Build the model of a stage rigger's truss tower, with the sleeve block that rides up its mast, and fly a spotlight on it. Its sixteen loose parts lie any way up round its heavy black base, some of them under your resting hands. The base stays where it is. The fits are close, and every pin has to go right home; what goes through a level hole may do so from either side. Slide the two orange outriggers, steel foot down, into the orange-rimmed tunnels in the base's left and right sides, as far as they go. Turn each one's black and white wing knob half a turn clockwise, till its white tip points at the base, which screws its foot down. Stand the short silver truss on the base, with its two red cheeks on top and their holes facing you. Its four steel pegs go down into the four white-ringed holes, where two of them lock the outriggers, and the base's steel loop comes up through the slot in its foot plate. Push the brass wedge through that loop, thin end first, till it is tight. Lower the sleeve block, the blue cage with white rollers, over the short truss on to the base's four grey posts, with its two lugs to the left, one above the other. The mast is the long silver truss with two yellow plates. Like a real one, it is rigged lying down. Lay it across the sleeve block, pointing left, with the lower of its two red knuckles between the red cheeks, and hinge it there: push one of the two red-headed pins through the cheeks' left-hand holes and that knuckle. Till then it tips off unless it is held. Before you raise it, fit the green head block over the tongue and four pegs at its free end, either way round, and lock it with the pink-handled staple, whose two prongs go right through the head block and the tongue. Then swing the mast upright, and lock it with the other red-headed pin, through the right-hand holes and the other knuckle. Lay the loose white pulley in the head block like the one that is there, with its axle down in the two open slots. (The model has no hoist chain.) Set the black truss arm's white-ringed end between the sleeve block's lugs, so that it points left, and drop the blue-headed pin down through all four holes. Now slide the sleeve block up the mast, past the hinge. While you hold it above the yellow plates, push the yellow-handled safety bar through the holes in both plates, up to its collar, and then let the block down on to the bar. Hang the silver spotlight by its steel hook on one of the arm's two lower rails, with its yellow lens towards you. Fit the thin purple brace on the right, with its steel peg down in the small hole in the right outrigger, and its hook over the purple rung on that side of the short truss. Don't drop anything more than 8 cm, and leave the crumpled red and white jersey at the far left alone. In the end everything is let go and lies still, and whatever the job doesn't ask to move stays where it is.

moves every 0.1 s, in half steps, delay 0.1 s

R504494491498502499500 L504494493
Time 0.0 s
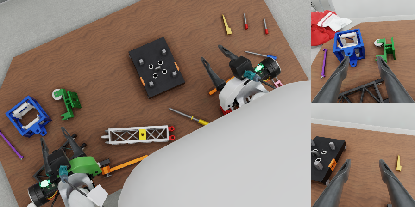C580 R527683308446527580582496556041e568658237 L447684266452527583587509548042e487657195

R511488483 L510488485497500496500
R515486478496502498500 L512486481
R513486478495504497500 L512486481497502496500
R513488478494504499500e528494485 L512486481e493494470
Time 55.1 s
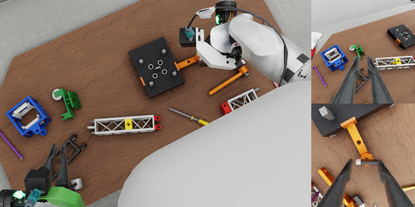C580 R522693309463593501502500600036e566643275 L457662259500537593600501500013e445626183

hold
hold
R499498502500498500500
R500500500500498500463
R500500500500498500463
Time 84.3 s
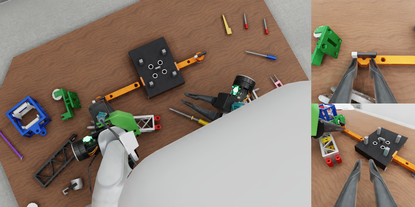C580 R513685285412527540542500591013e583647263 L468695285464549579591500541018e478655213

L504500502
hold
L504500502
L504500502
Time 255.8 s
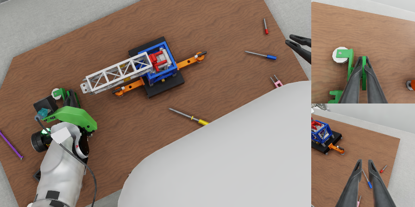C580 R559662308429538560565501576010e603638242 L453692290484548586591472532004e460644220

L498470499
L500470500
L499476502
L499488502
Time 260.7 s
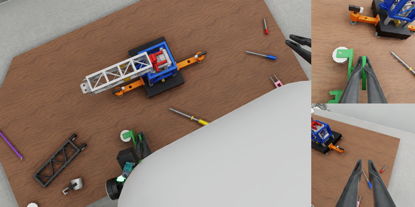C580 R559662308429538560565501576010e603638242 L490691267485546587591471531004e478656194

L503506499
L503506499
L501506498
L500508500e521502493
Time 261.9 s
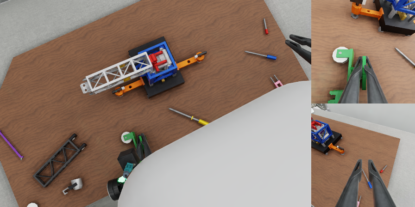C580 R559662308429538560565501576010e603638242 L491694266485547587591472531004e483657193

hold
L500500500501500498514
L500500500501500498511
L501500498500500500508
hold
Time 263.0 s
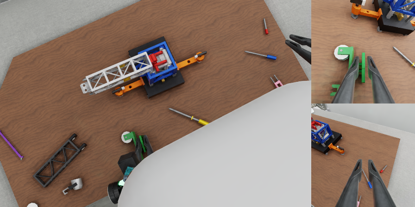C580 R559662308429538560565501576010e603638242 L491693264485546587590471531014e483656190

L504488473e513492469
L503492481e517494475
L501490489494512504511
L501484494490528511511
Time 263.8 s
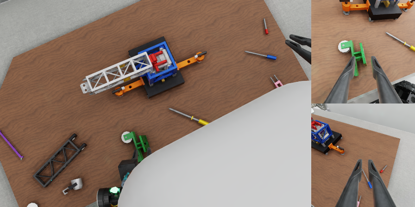C580 R559662308429538560565501576010e603638242 L492688258502555584598482509024e474653185

L495488496488532514500
L495488496488534514500
L494492495487532514500
L495492496488532514500
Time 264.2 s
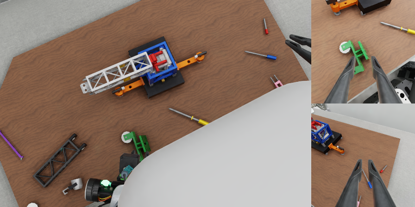C580 R559662308429538560565501576010e603638242 L491686257515564576599493486024e467650186

L495494497488534514500
L495496497487534514500
L493496496488532514500
L495496497488532514500
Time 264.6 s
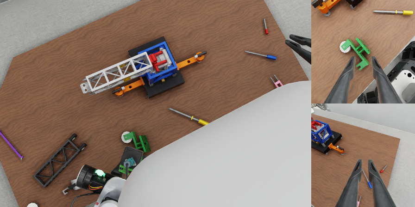C580 R559662308429538560565501576010e603638242 L490685256525573564593500463024e461648190

L495500496487534514500
L495500497488534514500
L491504496488532516500
L493504496488532514500
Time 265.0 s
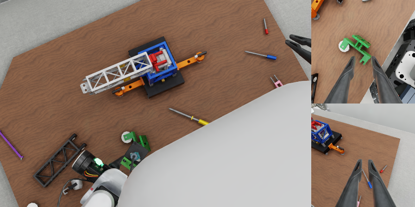C580 R559662308429538560565501576010e603638242 L489685255532581550581505441024e456646194

L493506496487532514500
L493508496486532515500
L494508499489528513500
L496508500491524509500
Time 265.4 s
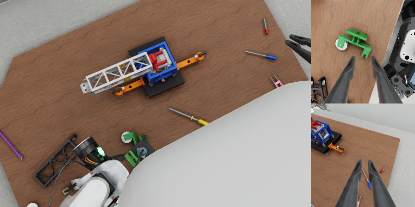C580 R559662308429538560565501576010e603638242 L488687254533588534564505423024e454644200

L498508499491522509500
L498506499494518508500
L498506499495514506500
L498506499495514506500
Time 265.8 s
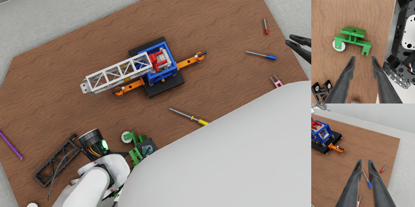C580 R559662308429538560565501576010e603638242 L488688253531592524552505415024e454644204

L500506500495514506500
L498506499496512505500
L498506499496512505500e490488520
L500506500496512505500e489486523
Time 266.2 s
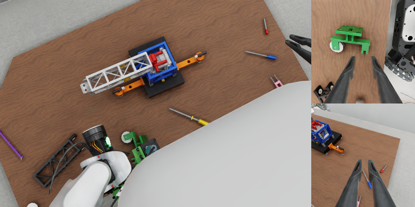C580 R559662308429538560565501576010e603638242 L488690253530594517543503410024e454644206

L495504502495510506500
L498504499496510505500
L500506500496512505500
L498506499496512505500
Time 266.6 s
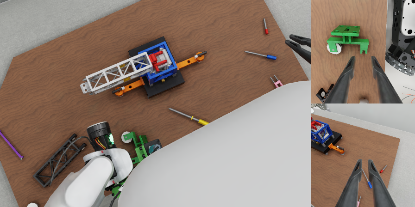C580 R559662308429538560565501576010e603638242 L487691253528595512536501407024e453642210

L497502501498506504500e492488516
Le492488512
hold
hold
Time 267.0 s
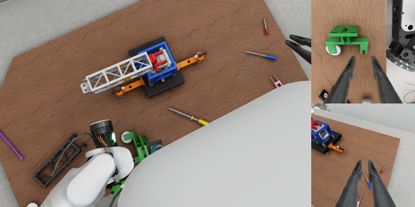C580 R559662308429538560565501576010e603638242 L487691253526596510532501405024e452641212

hold
hold
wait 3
L504512502
L507524504499500497500
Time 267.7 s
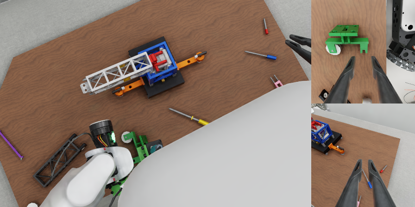C580 R559662308429538560565501576010e603638242 L487692253526596510532501405024e452641212

L512526503
L510524503
L509522500e503496517
L507518499e498492517
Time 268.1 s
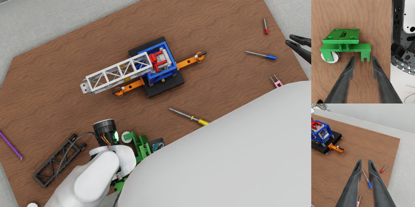C580 R559662308429538560565501576010e603638242 L489697254527596509532500405024e454642213

L503510504
L505508503
L504504502
hold
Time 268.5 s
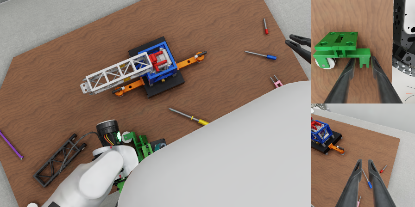C580 R559662308429538560565501576010e603638242 L489699254527596509532500405024e455642215

L502500501501500498475
L502500501501500498475
L500502500500500500489
L500502500500500500489
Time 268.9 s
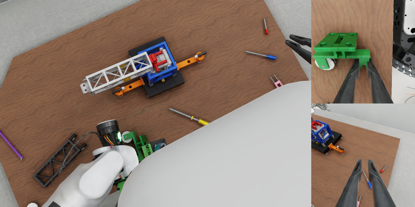C580 R559662308429538560565501576010e603638242 L489699254528596509532500405012e455642215

L500500500500500500489
L500492500
L500484500
L501476503
L499472502e483478507
L499470502e482476509
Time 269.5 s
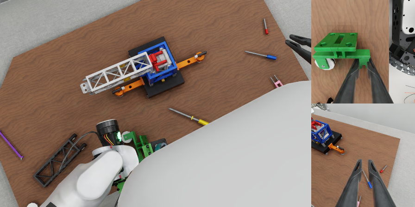C580 R559662308429538560565501576010e603638242 L490696254528596509532499405012e453641215

L499468502
L500476500
L499488502
L501496503
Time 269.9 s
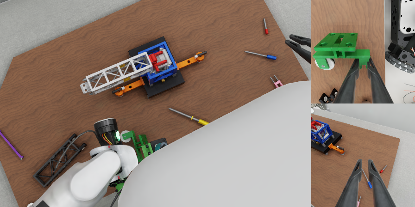C580 R559662308429538560565501576010e603638242 L489691253527596509532500405012e451637216

hold
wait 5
L496490505507498504490
L492480507513496509490
L482478509519496512490
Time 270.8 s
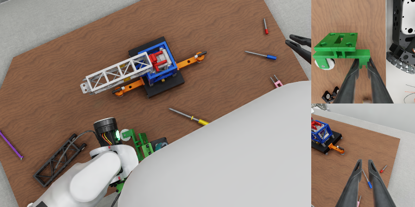C580 R559662308429538560565501576010e603638242 L489689254526596513533504406012e450637216

L481480511519496512490
L479480510519496512490
L486486506513498509490
L483488507513496509490
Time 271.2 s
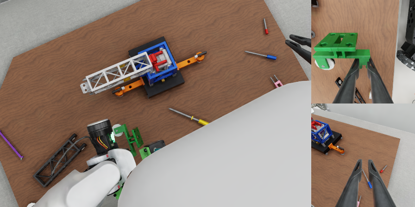C580 R559662308429538560565501576010e603638242 L486685256518595526535519408012e448635213

L479486512519496512490
L475486510519496512490
L482492505512496508490
L481494506512496508490
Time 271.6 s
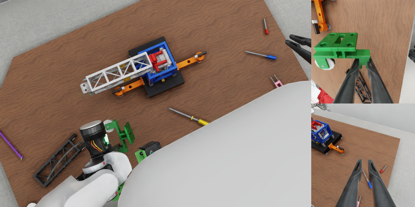C580 R559662308429538560565501576010e603638242 L482682259510592538535532412012e447633211

L477492511517496511490
L474492512519496512490
L481496506513498509490
L479498506512498508490
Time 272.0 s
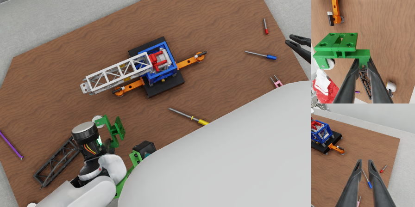C580 R559662308429538560565501576010e603638242 L477680261503587549535545418012e446633209

L476498508515496510490
L471498510517494511490
L477500506513496509490
L477500506513496509490
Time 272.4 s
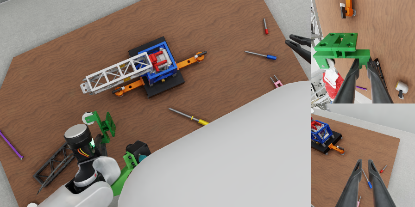C580 R559662308429538560565501576010e603638242 L473679263496581559534557425012e445632207

L475502510515496510490
L472502511517496511490
L477502506513496509490
L477504506513496511490
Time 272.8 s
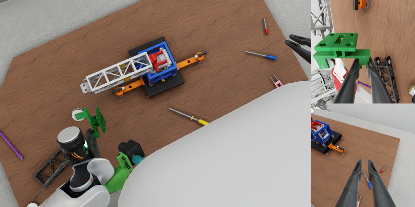C580 R559662308429538560565501576010e603638242 L468679266489572568532567433012e445632206

L474504512516496512490
L474504512517496511490
L483504507512498508490
L482506509513496509490
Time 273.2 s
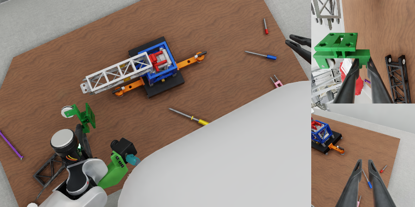C580 R559662308429538560565501576010e603638242 L463679268482563576528577443012e445633205

L478504514517496511490
L476506513519496512490
L485506508512498508490
L487506509512498508490
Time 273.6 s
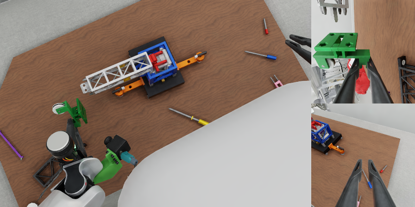C580 R559662308429538560565501576010e603638242 L459679271476551582524585454012e447635206

L484504514517496511490
L484506514517496511490
L489506508512498508490
L492506507512496508490
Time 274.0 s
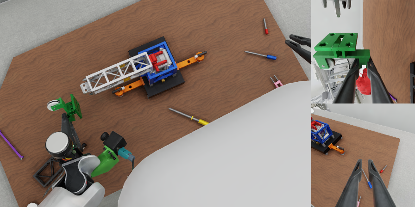C580 R559662308429538560565501576010e603638242 L456679274470540587519592465012e448637207

L492504512513496509490
L492504512513496509490
L492504512513498509490
L496504505508498506490
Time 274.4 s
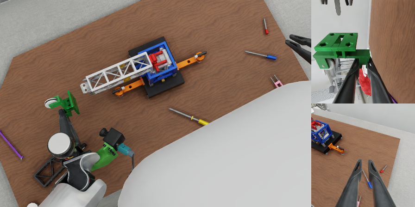C580 R559662308429538560565501576010e603638242 L454680277466528590514596475012e451640209

L499504506508498506490e515516496
L498502508510498507490e519520498
L498504508510498507490
L498502508510498507490
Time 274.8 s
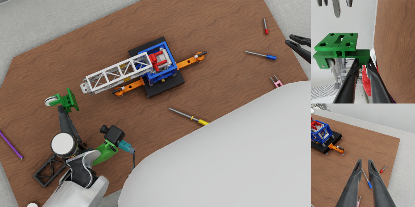C580 R559662308429538560565501576010e603638242 L454680279463520591510598482012e454643209

L501504507509498504490
L499502506509498504490
L501502507506498505490
L502502505505498504490
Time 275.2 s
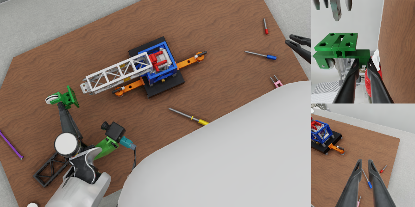C580 R559662308429538560565501576010e603638242 L453680280461512591506599490012e456645211

L503500504505498504490e518516495
L500500504505498504490e519516494
L501506503505498503490
L503502504505498503490
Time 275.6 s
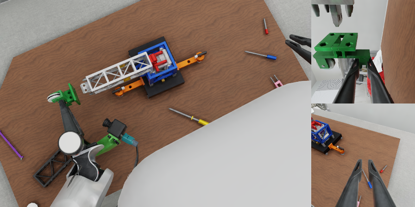C580 R559662308429538560565501576010e603638242 L454680282460507591504600494012e459647211

L505502504505498504490
L503502504505498504490
L502500505505500504490
L502500505506500505490
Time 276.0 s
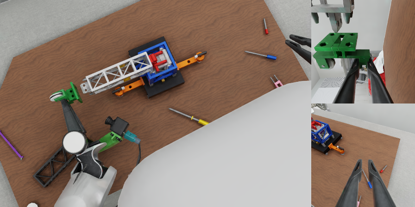C580 R559662308429538560565501576010e603638242 L455680283459502591501600498012e462649213

L502500505505500503490e521514497
Le517512493
L498506495
hold
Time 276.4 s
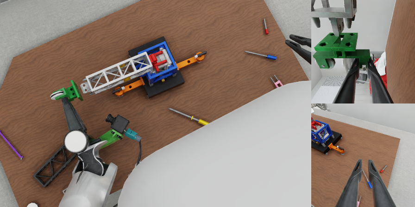C580 R559662308429538560565501576010e603638242 L455679283459499591500600501012e464650213

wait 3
L502500501499502502490
L505500503499504502490
L505500503499504502490
L504498502
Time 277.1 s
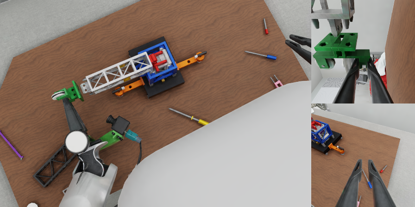C580 R559662308429538560565501576010e603638242 L455680283460499592499600500012e464650212

hold
hold
L502500501
L504500502
L505500503e512508495
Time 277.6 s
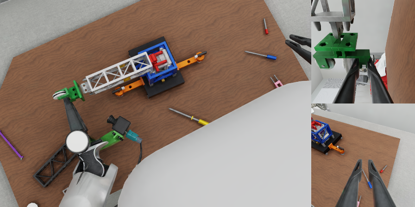C580 R559662308429538560565501576010e603638242 L456680284460499592499600500012e464650212

L505500503e514510494
L503504499
L502502501
L504502502
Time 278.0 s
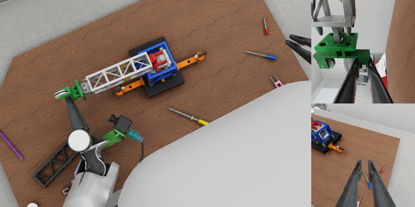C580 R559662308429538560565501576010e603638242 L456679284461499592499600500012e466651212

L504500502
L504500502
hold
L504500502
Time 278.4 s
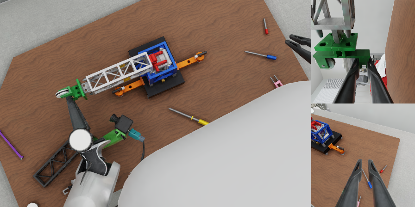C580 R559662308429538560565501576010e603638242 L457680284461499592499600500012e466651212

Le510506494
Le510506494
hold
hold
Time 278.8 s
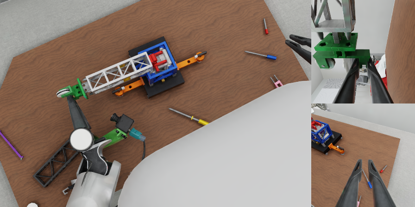C580 R559662308429538560565501576010e603638242 L457679284461499592499600500012e468652211

hold
hold
hold
hold
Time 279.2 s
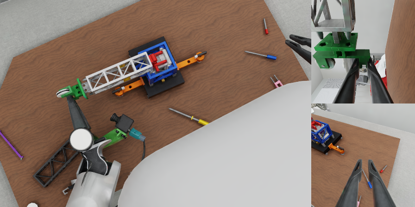C580 R559662308429538560565501576010e603638242 L457679284460499592499600500012e468652211

hold
L502500501
L504500502
L505500503
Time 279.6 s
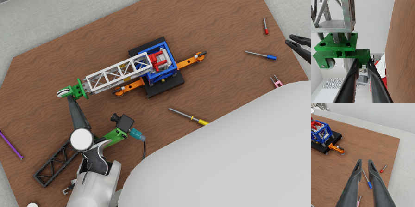C580 R559662308429538560565501576010e603638242 L458680285461499592499600500012e468652211

L505500503
L505500503
L507500504
L505500503
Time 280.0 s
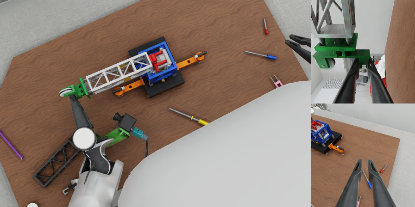C580 R559662308429538560565501576010e603638242 L459680285461499592499600500012e468652212

L504498502
L505498503
L507498504e513506497
L507500504e515506496
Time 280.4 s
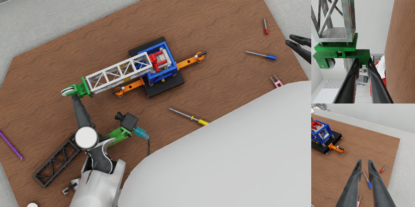C580 R559662308429538560565501576010e603638242 L460679285461499592498600500012e469653212

L504502500
hold
hold
hold
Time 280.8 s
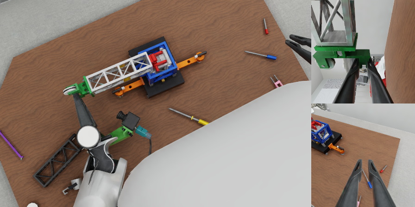C580 R559662308429538560565501576010e603638242 L460680286460499592499600500012e471653212

hold
hold
hold
L502500501500500500514
L500500500500500500507
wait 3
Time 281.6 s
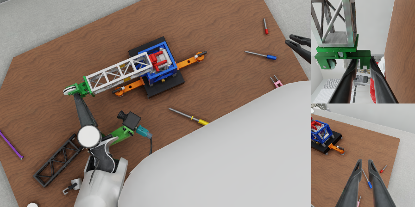C580 R559662308429538560565501576010e603638242 L461679286461499592499600500019e471653212

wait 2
L501502498
L503502495
L504502491
L505500489
L505500489
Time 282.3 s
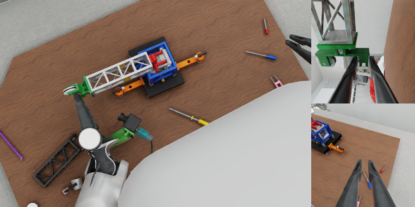C580 R559662308429538560565501576010e603638242 L461680284460499592499600500019e471654211

L503500490
L504500493
L504500493
L504500493
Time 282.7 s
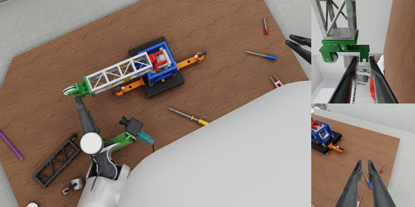C580 R559662308429538560565501576010e603638242 L462680283460499592499600500019e470654209

L503502495
L503502495
L504500493
L504498493e509506487
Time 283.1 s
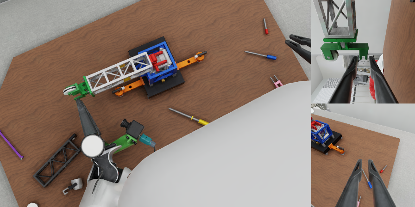C580 R559662308429538560565501576010e603638242 L462680281460499592499600500019e471654208

L503500495e511506487
L503502495
L503500495
L503500495
